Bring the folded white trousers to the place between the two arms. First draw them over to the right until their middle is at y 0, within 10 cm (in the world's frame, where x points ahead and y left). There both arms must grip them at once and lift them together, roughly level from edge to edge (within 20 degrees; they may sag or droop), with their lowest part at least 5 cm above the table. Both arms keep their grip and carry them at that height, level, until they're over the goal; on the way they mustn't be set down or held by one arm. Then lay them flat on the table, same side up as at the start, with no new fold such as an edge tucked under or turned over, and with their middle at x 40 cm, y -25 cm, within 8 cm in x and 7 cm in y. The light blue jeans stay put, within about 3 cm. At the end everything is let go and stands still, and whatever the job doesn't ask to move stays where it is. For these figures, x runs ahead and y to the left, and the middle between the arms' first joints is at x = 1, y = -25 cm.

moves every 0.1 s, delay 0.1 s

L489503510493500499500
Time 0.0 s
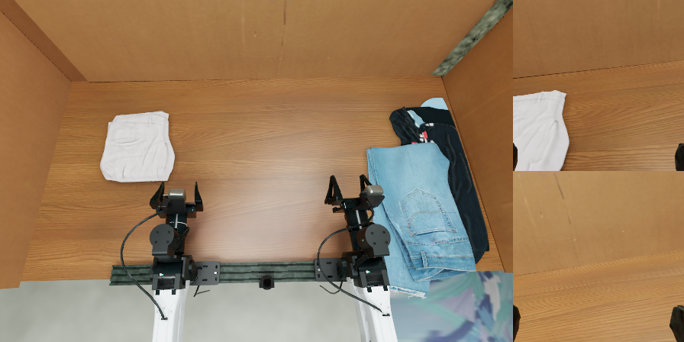C570 R562676312490499599597522510088 L442684309494511599599513504088

L478505520487499498500
L481504520486501498500
L485493523489505499500
L483486527490506499500
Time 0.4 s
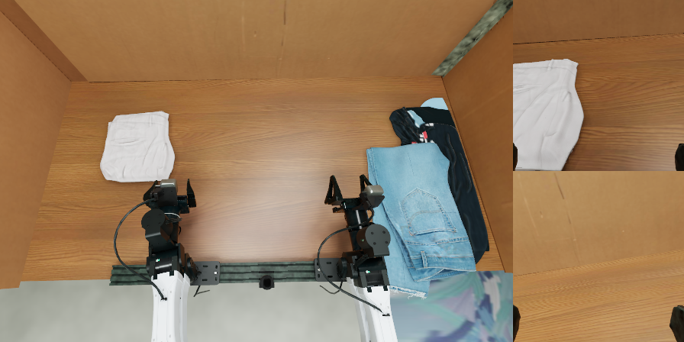C570 R562676312490499599597522510088 L433692314489531594599510509088

L484486526491505500500
L483488527491506500500
L479490529489505501500
L480488527492504501500
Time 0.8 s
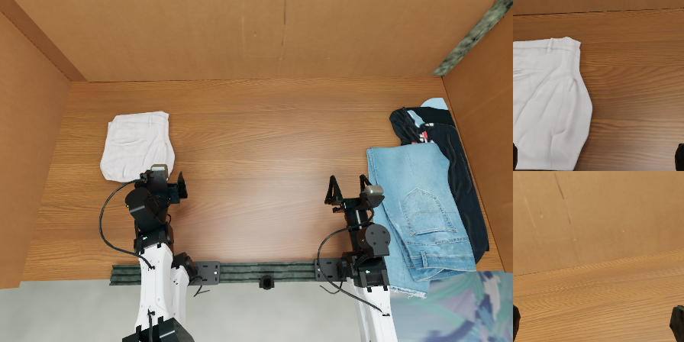C570 R562676312490499599597522510088 L425693321491549587600507507088

L479492528490504501500
L476493529489503501500
L477492528491503502500
L475493528491503502500
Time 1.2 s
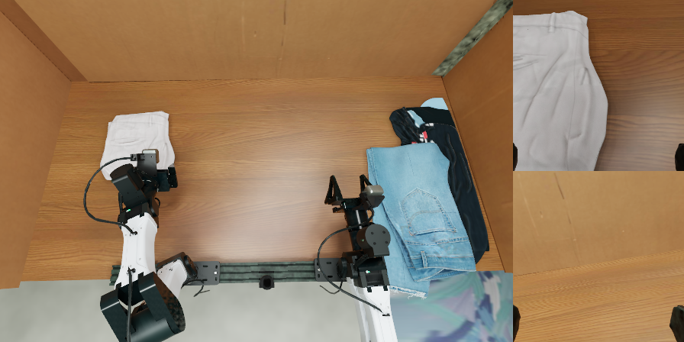C570 R562676312490499599597522510088 L419696327493563578600505505088

L472496529488502501500
L474496528490502501500
L472497529490501502500
L469500529488501502500
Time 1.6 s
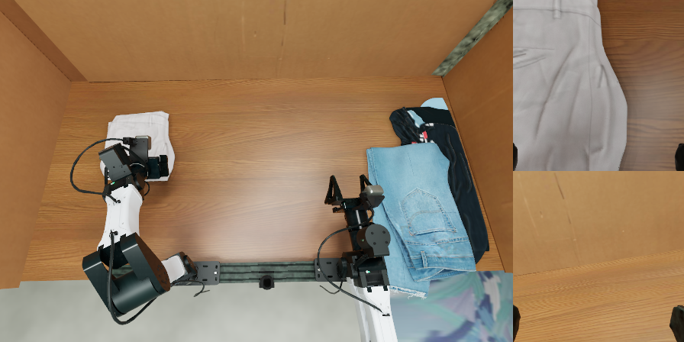C570 R562676312490499599597522510088 L411699335497577564600502503088

L471499527490500503500
L469502527489500503500
L468504528486500502500
L469504527489500502500
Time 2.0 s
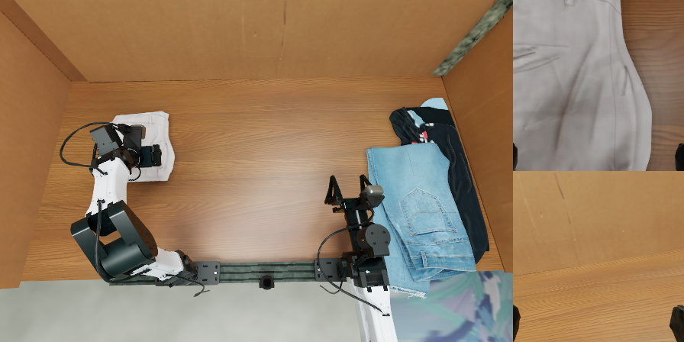C570 R562676312490499599597522510088 L403703343498587549600500504088

L469507526489500503500
L471507524489500502500
L471507525489500502500
L478504517494501502500
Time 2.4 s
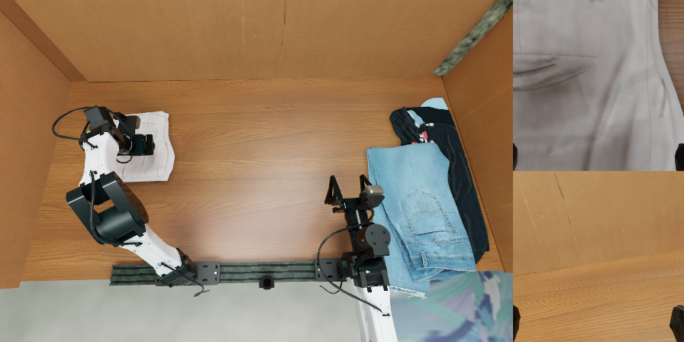C570 R562676312490499599597522510088 L396708349500594533600499504088

L481502515496501503500
L483501513495501502500
L483503515495500502500
L485506513496500502500
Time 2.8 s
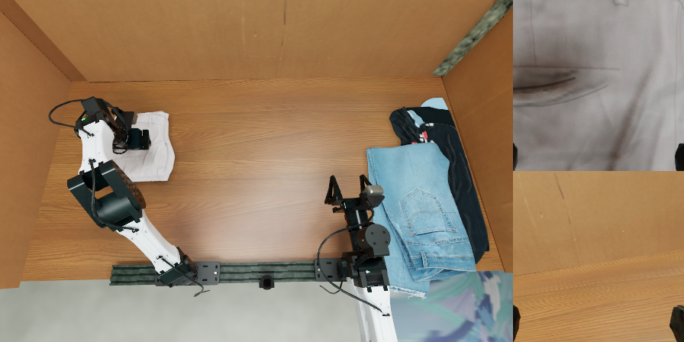C570 R562676312490499599597522510088 L391709353500596526600499505088

L487504510497501502500
L488502509497501501500
L488502510497501501500
L488503510497501501500
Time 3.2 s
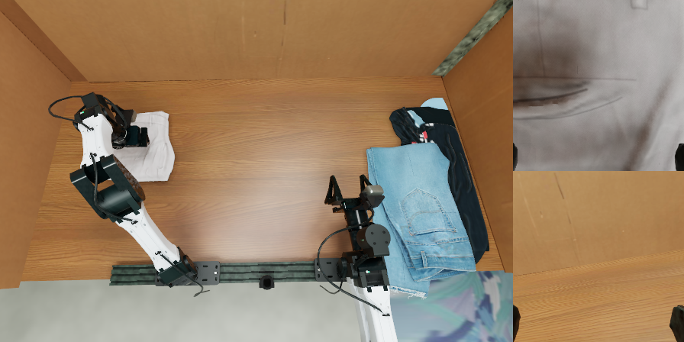C570 R562676312490499599597522510088 L389711355500598521600499505088

L489504509
L491502506
L493500504
L494498503
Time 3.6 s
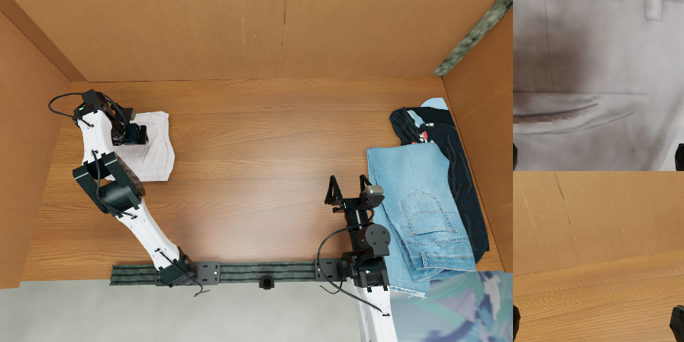C570 R562676312490499599597522510088 L388713356500598519600499505088

L494498503
L494498504
L495499502
L498501501
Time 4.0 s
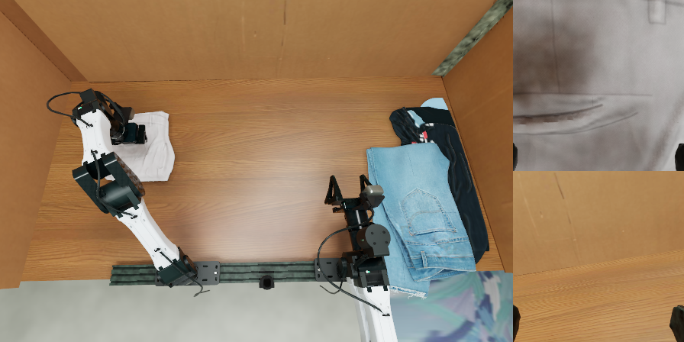C570 R562676312490499599597522510088 L386712357499598520600500504088

hold
hold
L500516500
L501531500
L503532497
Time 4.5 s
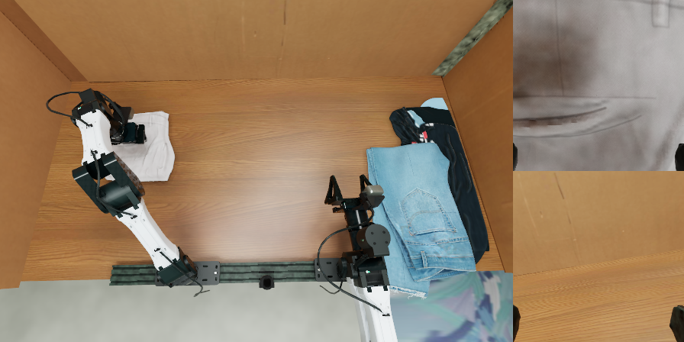C570 R562676312490499599597522510088 L386713358498598521600501504088

L506539493496500498500
L505543495497500499500
L505536495497500499500
L521535486495499498500
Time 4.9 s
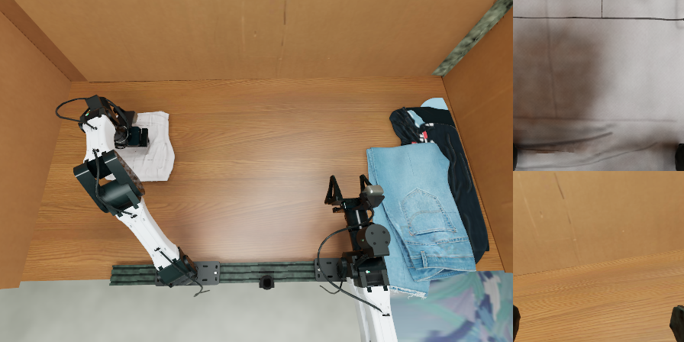C570 R562676312490499599597522510088 L385720359497597523600502504088

L536536478494499497500
L542537473492498496500
R491502504496499501500 L554538469490499495500
R482505508493498501500 L564540466488500493500
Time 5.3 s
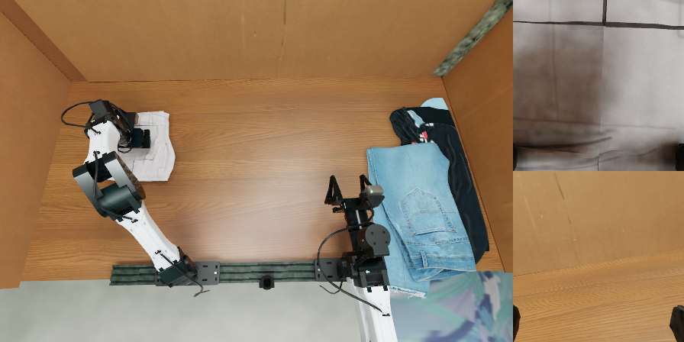C570 R561677312488500599597522512088 L388721358491595531599507508088

R487502507494499501500 L556539468487501492500
R495494506497503502500 L552540469487501492500
R492487507498503503500 L554541467488501492500
R484488510496501503500 L564540463488501492500
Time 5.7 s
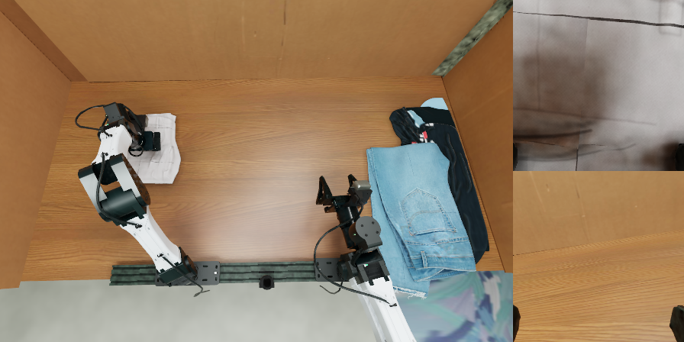C570 R555682314483511598596523514088 L396721356490594531599508510088

R491488508497502503500 L559540464486502491500
R494488508498503503500 L555539466487502491500
R490486509498502504500 L558538464488500489500
R490486508499502503500 L554536466488500488500
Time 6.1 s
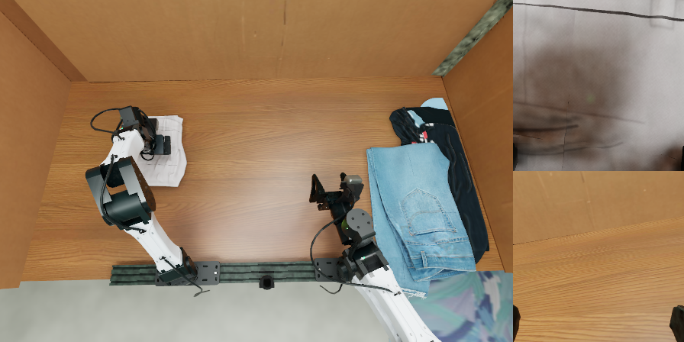C570 R550684315481519596596524514088 L404722353486594530599511509088

R488488509498502504500 L562536463488500487500
R493485508501502504500 L552536466488500487500
R491486509500502504500 L555534466489500487500
R486487510498501504500 L561535463489501487500
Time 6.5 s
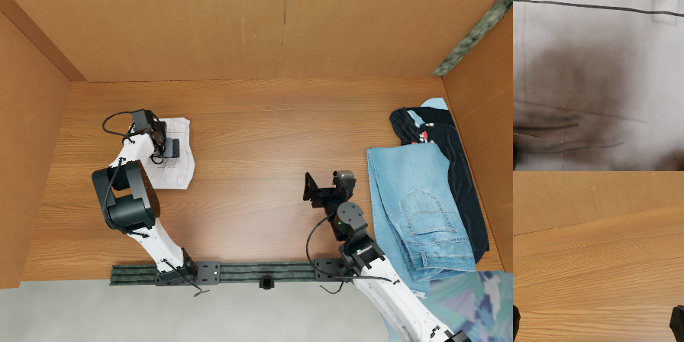C570 R545685317480525595596526514088 L412722350485594529599512511088

R488486509499501504500 L556534465489501487500
R486487510498501504500 L562533463489501486500
R485487510498501504500 L560534462489501486500
R488486509499501504500 L554533465489501487500
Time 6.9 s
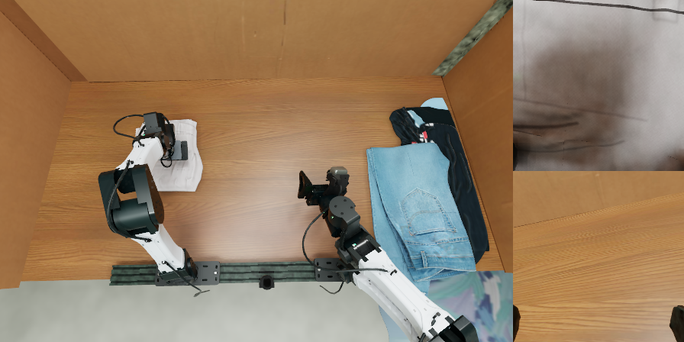C570 R540686319477532592595528514088 L421722348485594530599512512088

R486488509498501504500 L558533462488501487500
R481491511496500504500 L563534459488501487500
R484487510498500504500 L558532461489501487500
R487490509498500504500 L555532461488501487500
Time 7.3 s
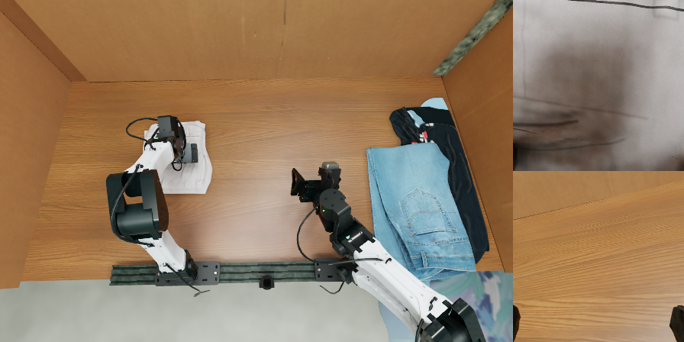C570 R535688321475539589595530513088 L430722345485594530599512512088

R483492509496500504500 L556533459488500487500
R484490508498499504500 L550532461488501487500
R480491509497499504500 L557532457488501487500
R480492509496499505500 L556532457487501488500
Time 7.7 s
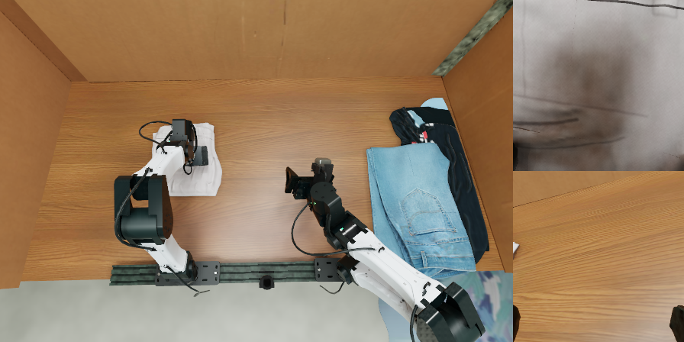C570 R531690322474544586594532512088 L437722343485594531598511514088

R483490508498499504500 L550532459487502488500
R481492508497498505500 L552532456487502488500
R475494509495497505500 L557533452486501488500
R478493508496497504500 L553532455486501487500
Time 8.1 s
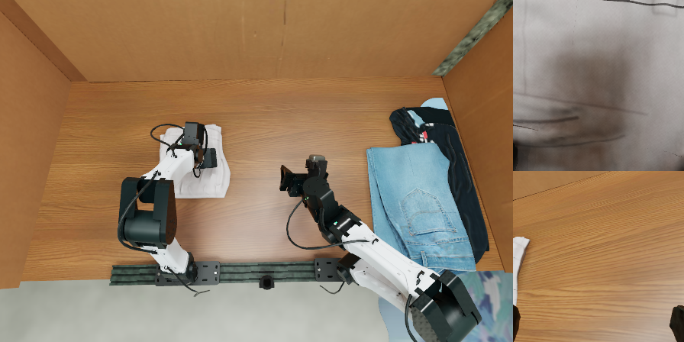C570 R526691324473549583594534511088 L447722341485593532598511515088

R480492507497497505500 L549532455486501487500
R474494509494497505500 L537533457485501488500
R465498511491496505500 L533533459485502488500
R463499510491496506500 L529518461485502488500
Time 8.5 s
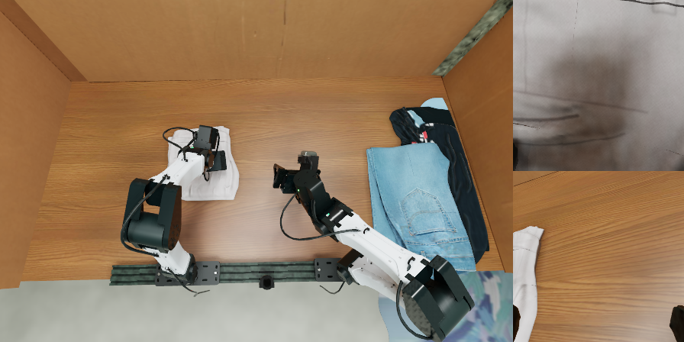C570 R521693326470555578593535510088 L452722339485593533598510516088

R467498509492496506500 L528503460485503488500
R470497508493496506500 L527489462486503488500
R476495507495497505500 L522487475491502489500
R474496506495497505500 L516473490497500491500
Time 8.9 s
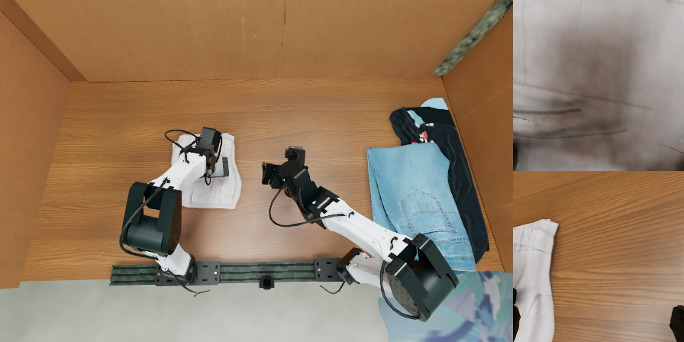C570 R513696328466563570592539509088 L455722330489597520599509512088

R471498507493497505500 L511460498501500493500
R470499508493496505500 L509454503504499494500
R469500508492496506500 L494457509509499489500
R467500507491496506500 L479465509511500483500
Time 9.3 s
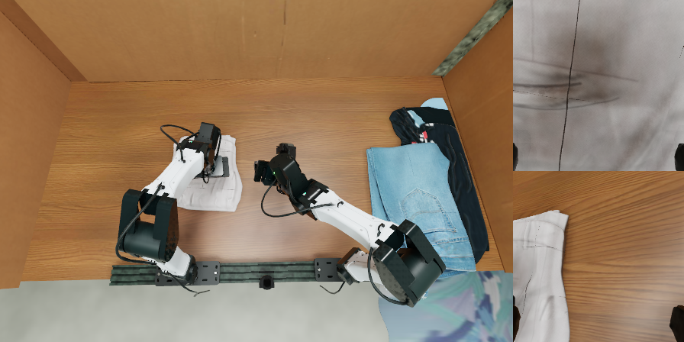C570 R505699329463569563590542507088 L457712328495598517599503512088

R468500506492496505500 L474473505509501483500
R467500506492496505500 L474482501509504482500
R467501506492496505500 L475490501509507480500
R469501506493496505500 L479493500508507481500
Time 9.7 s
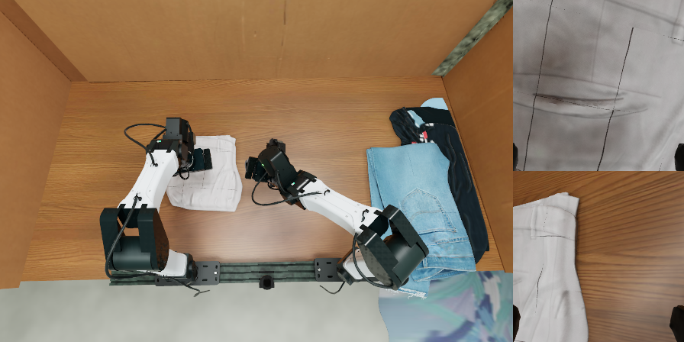C570 R497702331460574553589544505088 L443707330510597524597485517088

R469502505492496505500 L478494503509508481500
R469502504492496505500 L481497505510508481500
R469502504492496505500 L482499507510508482500
R476499503495497505500 L492497508509507486500
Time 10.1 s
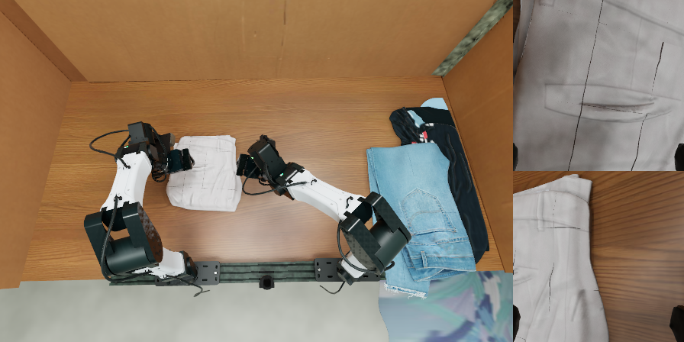C570 R490705332457578545588547503088 L432707330527592529593468515088

R479498503496497504500 L495494511510507488500
R481498503496497504500 L494492512509506490500
R480498503496497504500 L491494511508505490500
R482499502497498503500 L493495508507504491500
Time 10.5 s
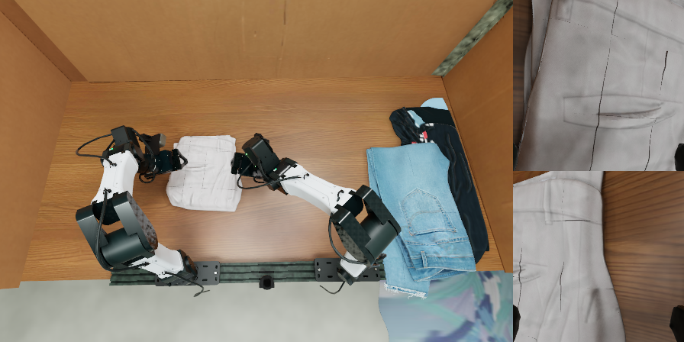C570 R486706332454579540587549502088 L428708332536588533591459511088

R484498502498498503500 L496495507507504492500
R485497503498498502500 L498494506506504493500
R486497503498498502500 L498494506506503493500
R486497504499498502500 L497494506505502494500
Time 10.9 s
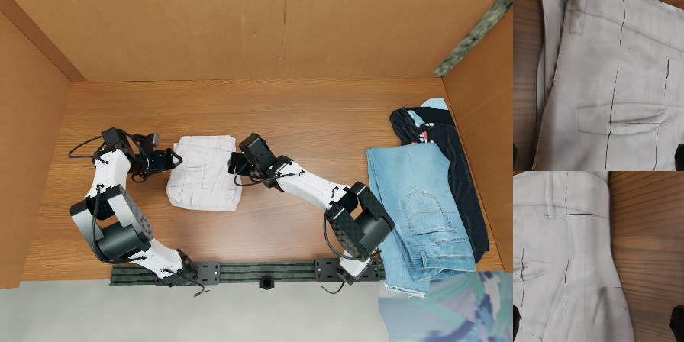C570 R483708332453581536587550501088 L425708333542584535588453507088

R486497503499498503500 L497495506505502494500
R488497502499498502500 L499494505505502495500
R489496502 L501494504504502496500
R490495502 L503494504504502496500
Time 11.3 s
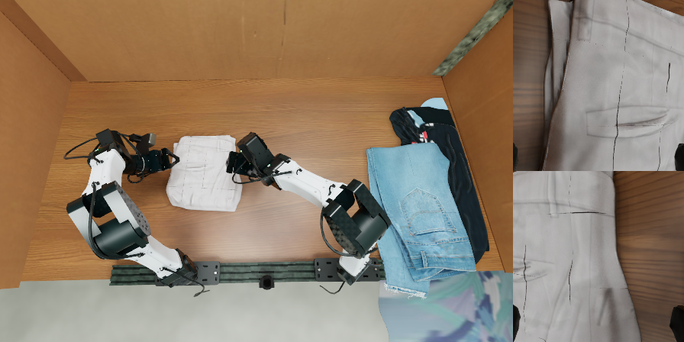C570 R482708332453581535587550501088 L423708334544582536587450507088

R491495503 L503494504503502497500
R492496503 L503495503503501497500
R492496503 L503494504503501498500
R492496503 L503494503503501498500
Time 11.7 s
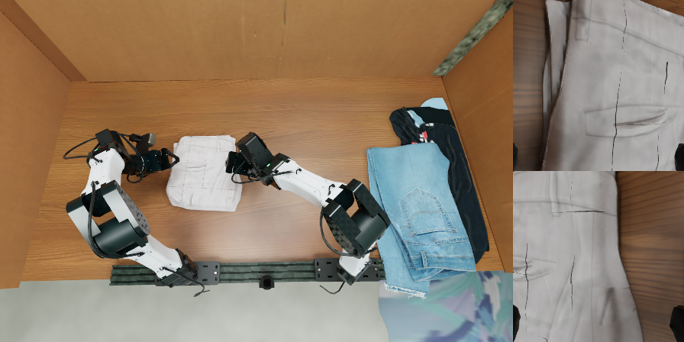C570 R482708332452581534586550501088 L423708334545581536586450506088

R492496503 L503494503503501498500
R492495503 L503494503503501498500
R494496502 L503494503503501498500
R497498501 L503494503503501498500
R498499501 L503494503503501498500
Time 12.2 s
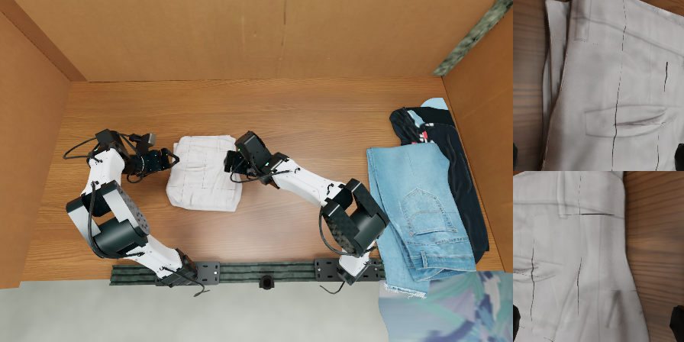C570 R480707333451580535586551502088 L423708334545581536586450505088

R498499501 L503495503503501498500
R498499501 L503495503502500498500
R498499501 L502496502
R498499501 L502496502
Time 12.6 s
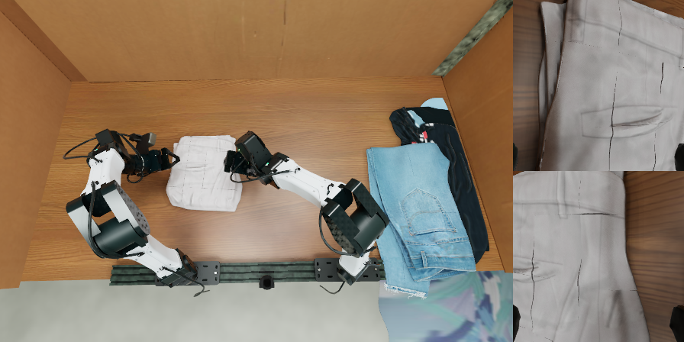C570 R480707333451580534586551502088 L423708334547581537586448505088

R498499501 L501496502
R498499500 L501496502
L501496502
L501497502
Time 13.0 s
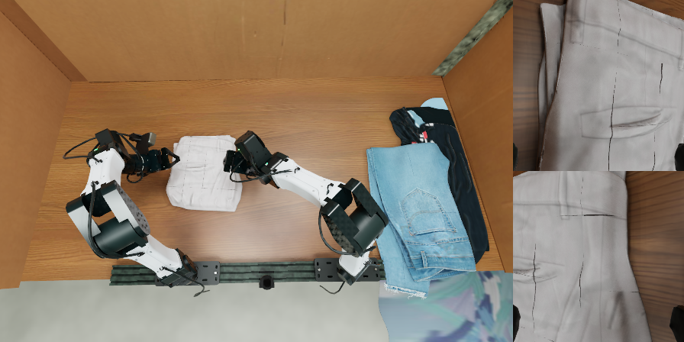C570 R480707333451580534586551502088 L423708334547580537585448504088

L501497502
L501497501
L501497501
L501497501
L501497501
L501498501
R498505492500502500500 L501506500501501499500
R495511484 L500514499501502499500
R497523484500504500500 L501523498500503499500
R505536488499506498500 L501530496499504499500
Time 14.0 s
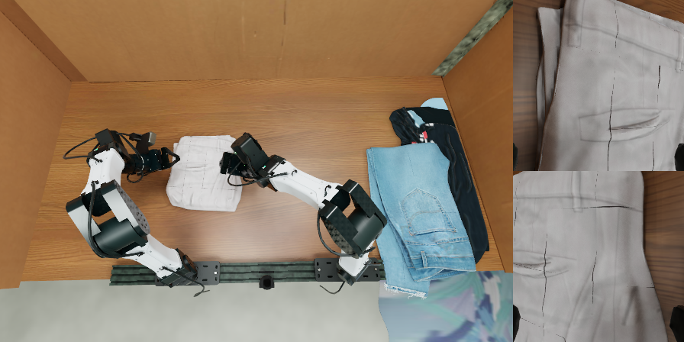C570 R476708329448578535584554504088 L423709336547579538585448502088

R511538496499507496500 L504533493498504499500
R513538497498506495500 L504532492498504499500
R512530497499505496500 L504528492498504499500
R511525498499505497500 L504525492498503499500
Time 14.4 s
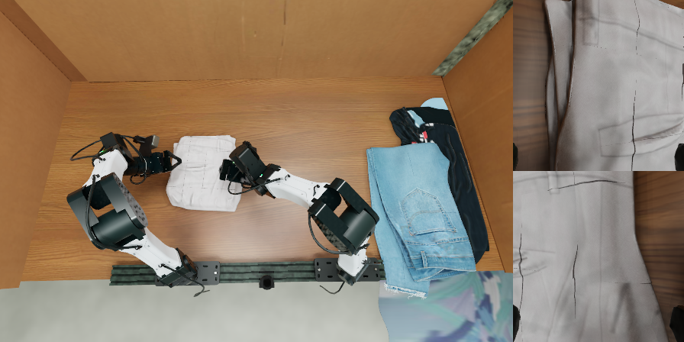C570 R476717329450579536584554500088 L423716336549579536585448500088

R511522498500504497500 L504522492498503499500
R511522497500504496500 L504520492498502499500
R511520497499503496500 L504518492
R510517497499502496500 L504516492
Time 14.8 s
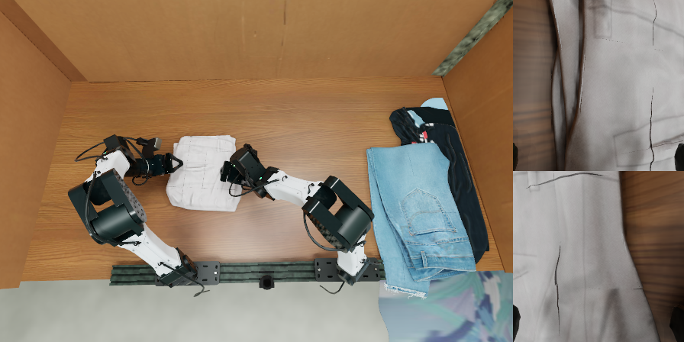C570 R476720329450578538584555498088 L423720336549580536586448498088

R511519496499502496480 L504516492498501499481
R512522496499502496480 L504518492498501499481
R512522496499502496471 L504519491498501498471
R512522495499502496479 L504518491497501498479
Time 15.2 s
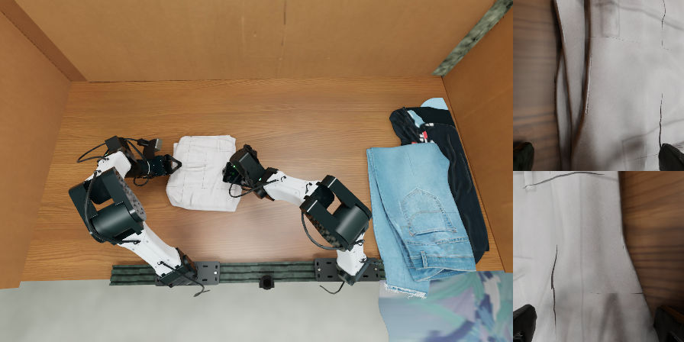C570 R475722329450578538584555498058 L423722336549579536586448497058

R512522495499502496467 L505519491497501498468
R511522495498501496476 L505519492498501499477
R509520494498501497489 L506518491498501499489
R508519493497500497473 L511517489496502498474
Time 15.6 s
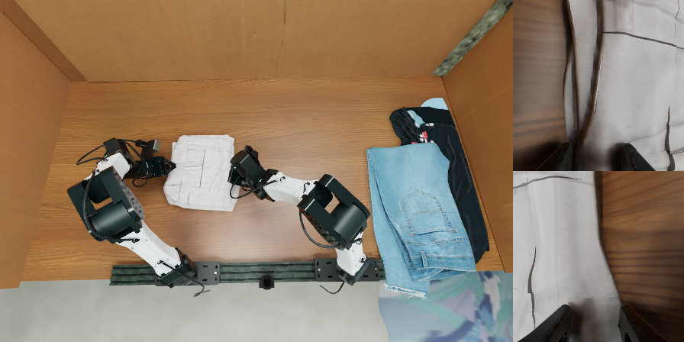C570 R476723330452578540584554498027 L421723337548579538586449498027

R509519492497500497474 L511517488495502498474
R506519490496499497485 L515519486493503498491
R507519490496499497485 L514520485493502498491
R507518490496499497486 L514520486493502498491
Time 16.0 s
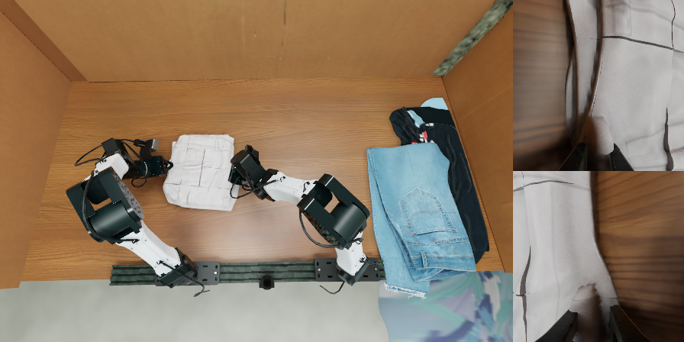C570 R477723331452578541585553498015 L420723337548578541586449497011

R506518490496499497490 L514520485492502498491
R507518490496499498490 L514520485492502498491
R507518490496499498490 L514520485492502498491
R507519490496499497490 L514520486493502498491
R506519490496499497490 L514520486492502498491
R506518490496499498490 L514520485492502498492
R507518490496499498490 L514520485492502498492
R507519490496499497490 L514520486492502498492
R505509491496499493490 L511511488493501503492
R504498493496500488490 L509501491494501508492
R501487496498500485490 L507492492494501513492
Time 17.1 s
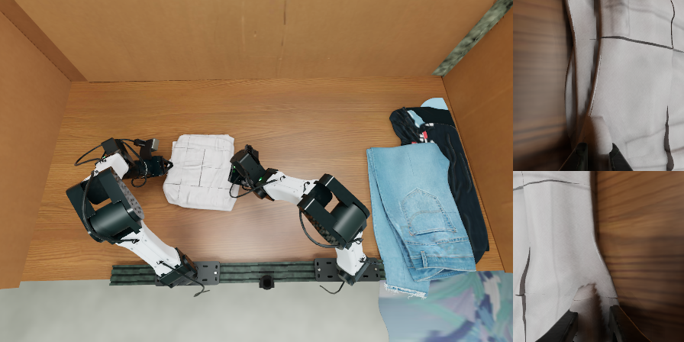C570 R477723330454580540586551497014 L420722338547578541587450496010

R499481499500500484488 L505483494496500516492
R494474505503500485489 L501476497498498517492
R492470508505500486489 L500472498498496517492
R491471509505501486490 L503473496498495518492
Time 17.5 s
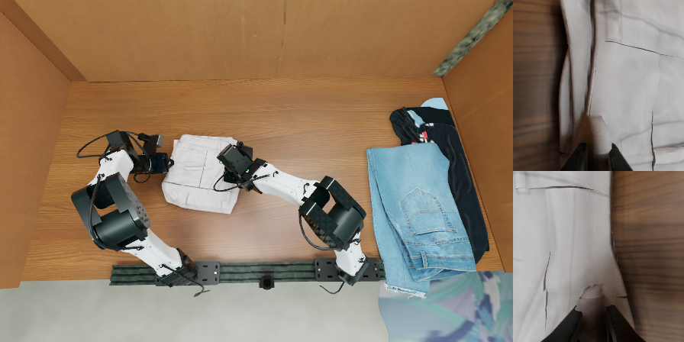C570 R475715328471589534595532497011 L423716338536585538593464492010

R492472510506502485490 L504473497499495519492
R497461512506502489490 L500459496500495514492
R502448512506502494491 L495448495499494509492
R503435513507503498491 L491437499501495507492
